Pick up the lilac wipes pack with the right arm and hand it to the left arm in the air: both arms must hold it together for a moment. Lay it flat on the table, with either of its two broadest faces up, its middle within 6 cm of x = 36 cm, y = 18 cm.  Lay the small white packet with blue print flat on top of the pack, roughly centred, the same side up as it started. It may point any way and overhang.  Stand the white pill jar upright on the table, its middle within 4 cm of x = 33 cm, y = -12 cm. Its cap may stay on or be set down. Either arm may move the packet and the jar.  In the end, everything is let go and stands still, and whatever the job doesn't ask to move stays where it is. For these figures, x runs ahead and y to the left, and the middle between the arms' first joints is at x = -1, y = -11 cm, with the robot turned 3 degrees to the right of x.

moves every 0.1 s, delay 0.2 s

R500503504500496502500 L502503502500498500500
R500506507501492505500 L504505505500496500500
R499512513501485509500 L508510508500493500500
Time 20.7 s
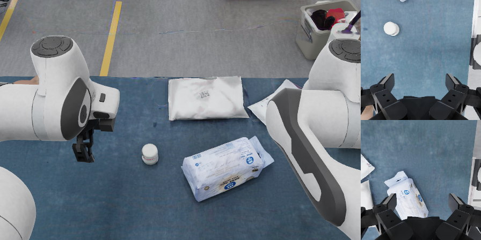C556 R569688362502600503498503400085e564607241 L445691364501600500494500400085e439607246

R498517518501480513500 L511514512500490500500
R498522522501477515493 L513518514499489500500
R498525524501476515493 L515521515499488499500
R498525525500476515494 L515522515499487499500
R497523526500476514500 L514521515499487499500
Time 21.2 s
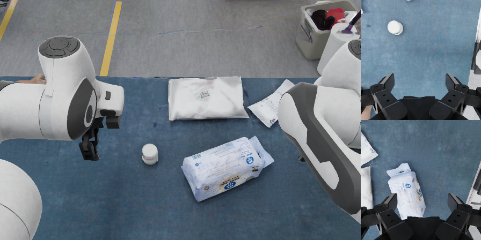C556 R569692366488599505520508402078e569605246 L448694367500600501504501400085e440606249

R497521527501475514500 L513521515499487499500
R498520528501475514500 L512520516499487499500
R499520529501475514495 L512519516499487499500
R500521529501476514495 L512519516499487499500
R500521529501475513494 L513518517499487499500
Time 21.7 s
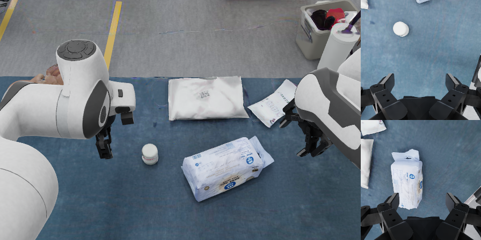C556 R569699373469595501546516413074e575601259 L453700371500600501518501402085e441603256

R500522527500475513500 L513518518499487499500
R500521525499474513500 L513518518499487499500
R500521525499474514500 L513519518499487499500
R501521525499474514495 L513519518499486499495
R502521526499474513495 L513519518498486499495
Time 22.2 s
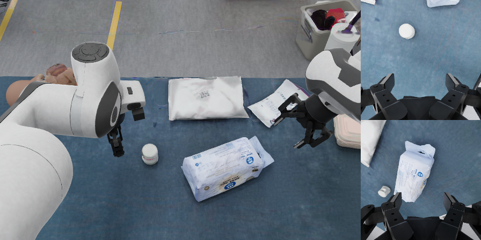C556 R568705380455589494564528428068e576599276 L456705375500600501530501405085e443601263

R502522526499474513494 L514519518498487499500
R501522527499474513500 L514519519499487498500
R501523527500474513500 L514519519499487498500
R502523526500474514500 L514519519499487498500
R504523526500474514495 L513519518499487499500
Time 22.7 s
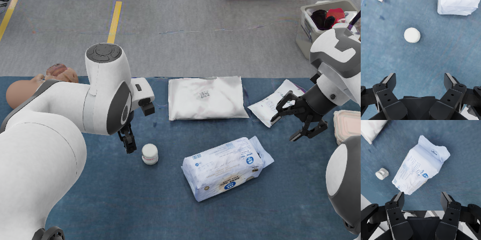C556 R568711388444580479577543453060e571602301 L461711380499600501545501411080e445599272

R505523525499474515495 L514519518499487499500
R505523526499474515495 L514520518499487499500
R504523526499474515500 L514520518499487499500
R503523527500474515495 L513520519499487499500
R503523527500474516500 L512520519499487499500
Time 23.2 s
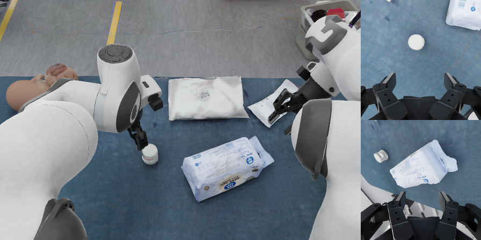C556 R568717394440572465580555476054e567611321 L465716385500600501556501417080e446599280

R503522526500475516500 L512520519499487500500
R504521526500475516500 L511520519499487500500
R505521526500474516495 L511522519499488500500
R506521525500474515495 L510524519499488501500
R507523524499473515495 L508529518499490501500
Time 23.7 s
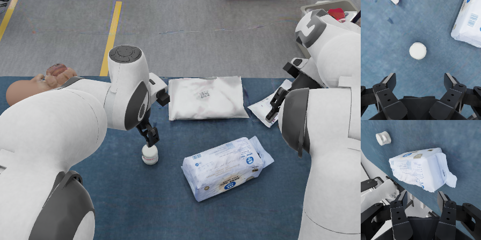C556 R568724402442562447571570504049e569627339 L471722390501600500569500428080e447599290

R508524523499473515500 L507533516499491501500
R505530515499478512500 L505534513500494501500
R503534507499483508500 L503532510500496501500
R501534500499488506500 L501528508
R501524497499491504500 L500520506
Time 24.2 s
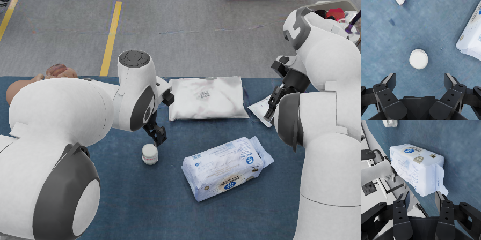C556 R567731408448555435557579521043e572643350 L473730393501600500576500435080e447600299

R502518496499494503500 L500517506
R502514497500496501500 L499515505
R502513497500497501500 L499514505
R502513497 L499514505
R501515496 L499514504
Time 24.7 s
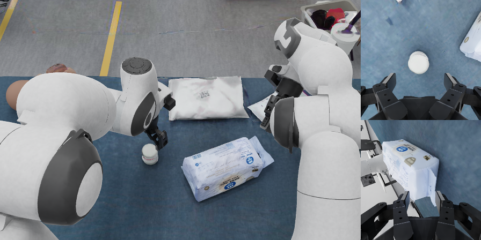C556 R566740406450552430552582523043e572650353 L474736393500600500576500435080e446602305

R501516496 L499513504
R500517495 L498513504
R500516495 L498513504
R501513495 L498511504
R502511496 L498509504
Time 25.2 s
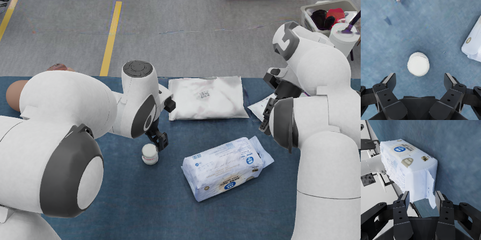C556 R565742406450551430552582523043e572650354 L474739394500600500576500435080e446602307

R502509498 L498507504
R502507498 L498506504
R502507499 L499505503
R502507499 L500504502
R502507499 L501502502
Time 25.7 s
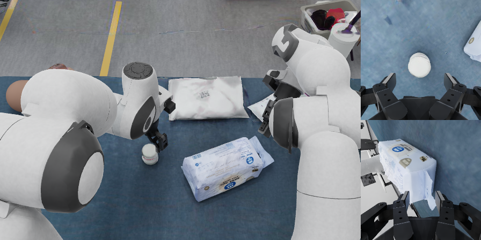C556 R565743405450551430552582523043e572650354 L473741394500600500577500436080e446603309

R502507499
R502507499
R502506498
R501505499
R501503499
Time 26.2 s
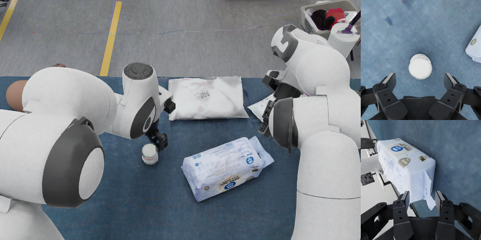C556 R565744405451552430552582525043e572650354 L474741395500600500577500436080e446603310

hold
hold
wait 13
R495505495500500500495 L498514499500500500495
R491511489500500500495 L497529499500500500495
R489512487 L497534499
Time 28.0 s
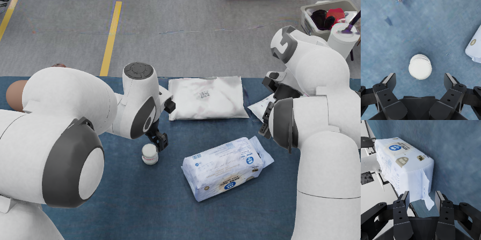C556 R566745404452552429551582525043e572651354 L474741395500600500577500436079e446604311

R487513483500500500493 L498545499499499499495
R485511482500500499493 L499551501499499499495
R485508482500500499485 L500547502500499499489
R486504482501500499490 L501542502500500499492
R490498487501501500472 L503529503500500499460
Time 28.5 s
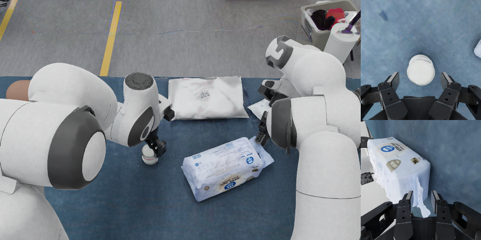C556 R562752401451551429551582524029e571650354 L472752394499600500577501436068e445606317

R493494491501501500479 L504517504500500499460
R496493495501501500482 L504509506501500500460
R497496496501501499491 L503506506501500500460
R498500497500501498495 L503507504501500500460
R499502497 L502507504500500500460
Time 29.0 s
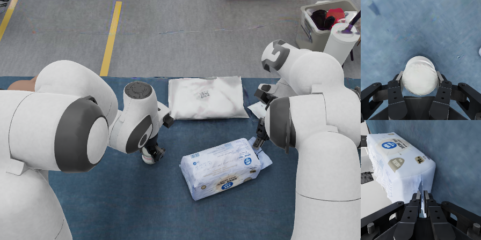C556 R560752397451551429550583525004e569648353 L472759394500600500577500436049e445610324

R499502497 L502507504
R499502497 L502507504
R499502497 L502507504
R499502497 L502507504
R499502498 L502506503
R499490498502501495496 L502492502
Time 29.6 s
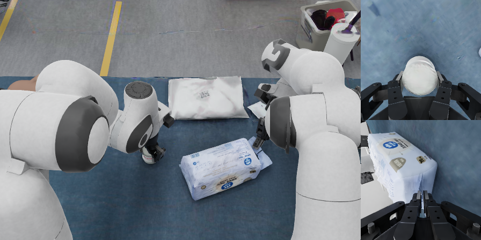C556 R560752397451551429550583525004e569647352 L472759394500600500577500436049e445610324

R499479498504501491496 L502478501
R500459499506501486496 L508467494500493500490
R501440499508501482496 L515458485499487500490
R501429498509502481496 L520465477499483500490
R500427496509504481496 L522475470499481500490
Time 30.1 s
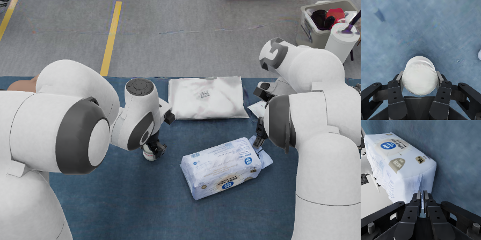C556 R560747398457559431558576529004e566639348 L474754396500600501580500440049e446608321

R500436494508505484496 L520486468498482500490
R502443492507508483496 L520493465498479500490
R504447492506510481496 L521495464498476500490
R504462493504509485496 L516495471498481500490
R504462494505510485496 L518494471498481499490
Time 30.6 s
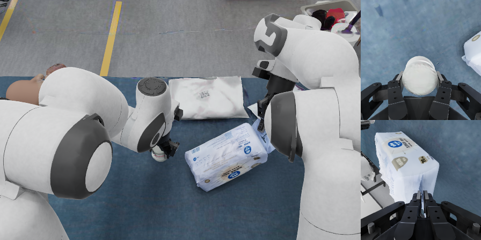C556 R560727399469573439573559533004e562623336 L482749390500600501591501458049e448605314

R504461495505512483496 L520494470499478499490
R505457496506514481496 L523494467499475499490
R505451496507515480496 L527494464499473500490
R504447496507516480496 L528494464500472499490
R504445495506518480496 L528494464500472499490
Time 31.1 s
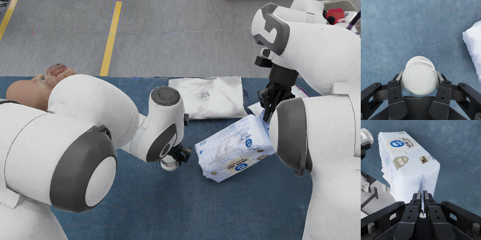C556 R562715399479582447588539527004e561614325 L490749381499600500599501484049e451604311

R503444494505519481496 L526494465500472499490
R503445494503520482496 L525495466500472499490
R503459493502515487496 L516495474500480499490
R503459491500515488496 L513502478500483499490
R503460490498515489496 L510508481500484499490
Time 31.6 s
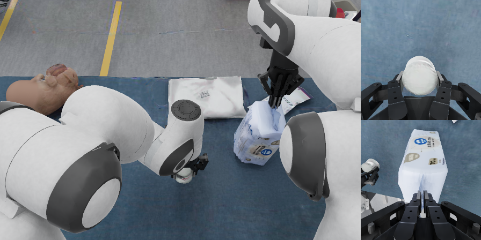C556 R563696401492590458599513509004e562607313 L503749369499600500598501519049e454603307

R502459490497515490496 L509511482501485499490
R501466492497511493496 L507517486500490499490
R500474494497507496496 L503520490500495500490
R501481494497505498496 L500521494
R502485494497504498496 L499520497
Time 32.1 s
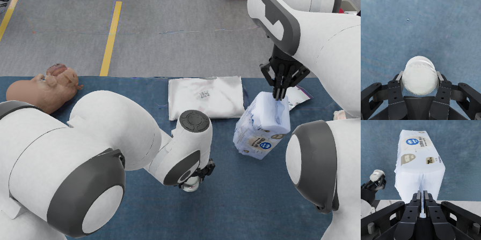C556 R563688400495592460600504496004e562605309 L506752365499600500594501534049e456604308

R503487494497503498496 L499517498
R503487494497502499496 L499513498
R502487494497502499496 L500511499
R501487494497502499496 L501510500
R501487494497502499496 L501511500
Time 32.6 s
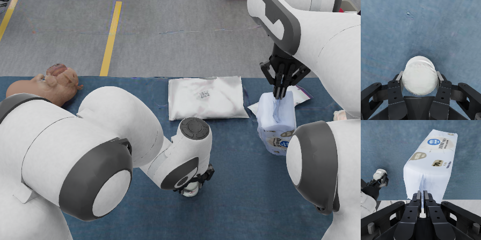C556 R563687400496592460600503495004e562605309 L506757364499600499594501535049e457606312

R501487494497502499496 L501510500
R501487494497502499496 L501507500
R501487494497502499496 L501505500
R501487495497502499496 L501505500500500499524
R501490497 L501505500500500499524
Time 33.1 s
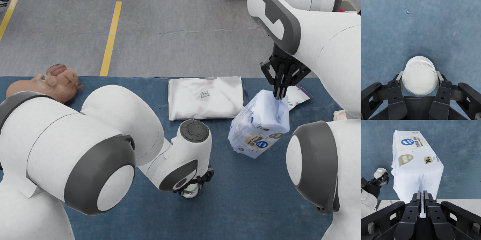C556 R563686399496591459600502494004e562605309 L506759364499600500594501535049e458607314

R501494499 L501505500500500499524
R500497499 L500505500500500499516
L500504500500500500507
L500503500
hold
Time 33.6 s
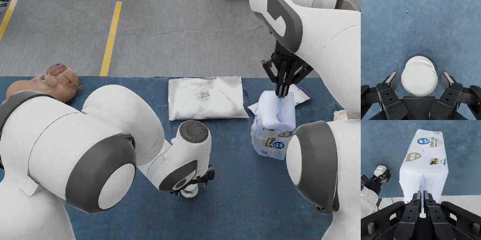C556 R564684398496591458600502493004e562605309 L506760364500600500594500535073e458607315

hold
hold
hold
hold
hold
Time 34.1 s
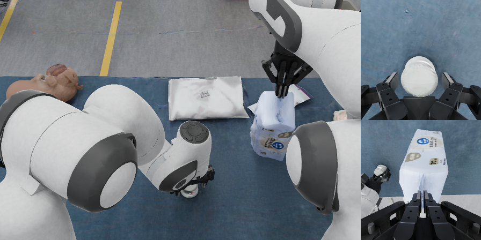C556 R564684398496590457600501493004e562605309 L506760364499600500594501535073e458607315

hold
hold
hold
hold
hold
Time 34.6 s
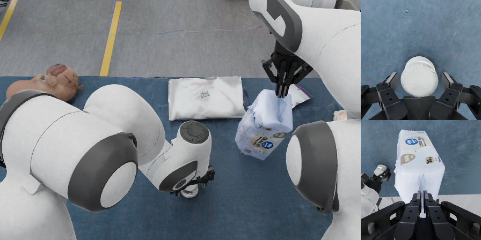C556 R564684398496590457600501493004e562605309 L506760364499600500594501535073e458607315

hold
hold
hold
L500485500
L500471500
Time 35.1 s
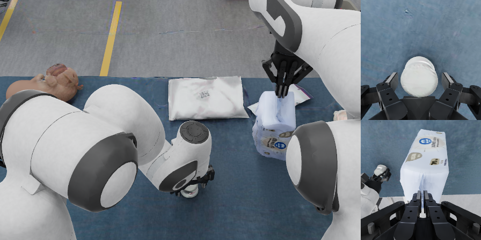C556 R564684398496590457600501493004e562605309 L506760364499600500594501535073e458607314

L497456500
L491445499
L485440499
L484450498
L476455498
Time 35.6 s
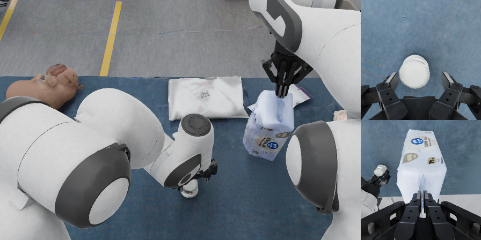C556 R564684398496590457600501493004e562605309 L507749366501600501593499536073e456604307

L469460498
L463461500
L466468499
R496500499501503500496 L465467499
R492500498501506500496 L464466499
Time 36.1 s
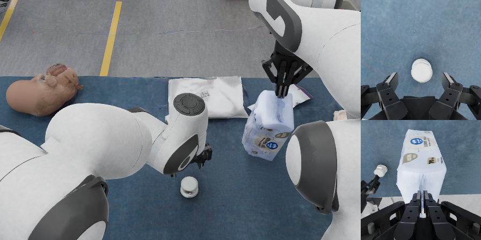C556 R564684398496590457600501493004e562605309 L500735370499600502593500536073e451600293

R488500496501509501496 L461464499497501499500
R487500496501508501496 L467469498497501499500
R482500494501510502496 L467468498497501499500
R477500491501513502496 L468467499497502499500
R473500488501516502496 L466465500497502499500
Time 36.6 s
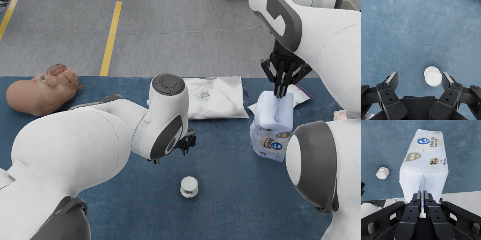C556 R562684398494590457599500484004e562604309 L489725375499600502593500536073e446599284

R476500488501513502496 L472469499497502498500
R476500487502514502496 L472468500497502498500
R475500486503515502496 L471467501497502498500
R473501486503517502496 L468464502497502499500
R477501487504514503496 L473469500497502499500
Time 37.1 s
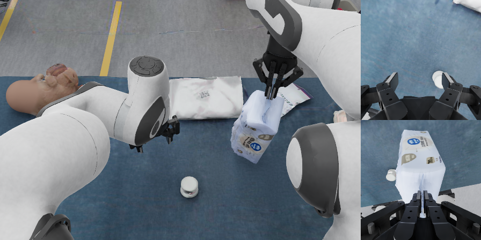C556 R555684396487589457595498468004e562604307 L478714379499600502593500537073e443599277

R476501487504515503496 L473467501497502499500
R475501487504516502496 L472466501496501499500
R472502487504517502496 L469463502496501499500
R475502488504514502496 L473468501496501499500
R471502486504518502496 L478465499493495497495
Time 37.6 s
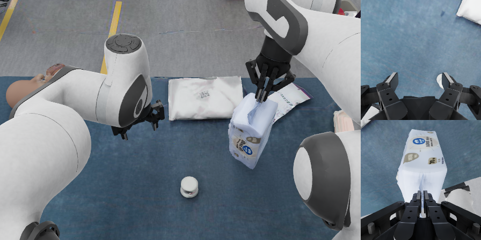C556 R548683394480590461587498451004e564602302 L469703383500600501592499539073e442599273

R466502484504523502496 L484462497490489495495
R461501481503527502496 L493462495487483493493
R459501479503528502496 L503464495486479491500
R458500478503529502496 L510468495485478490493
R459500478504530502496 L514471495484477489500
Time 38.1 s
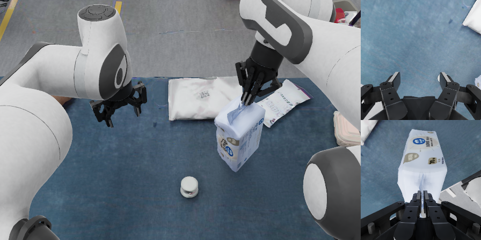C556 R538684391472590467571497430004e565600295 L461691385504600494585500553063e441599274

R459500477504530502496 L515472496484477489493
R460501477504530502496 L515471496484477489500
R461501476504530502496 L515470496484477489493
R462501476503531502496 L516469496485477488500
R462501477503531502496 L516468496485477488493
